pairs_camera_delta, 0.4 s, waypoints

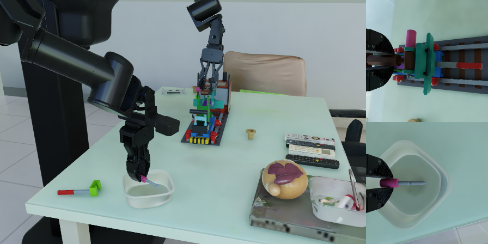R -124 152 975, -1 92 38, -56 31 -77, 16. L 93 -125 1331, -16 98 6, 97 17 -19, 19. Camera 556, 0 -93 -37

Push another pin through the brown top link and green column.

R: position x=+23 y=-150 z=+40 rotation rx=+9.2 ry=-2.5 rz=-6.3 grip=-16 | L: position x=+0 y=+0 z=+0 grip=-19
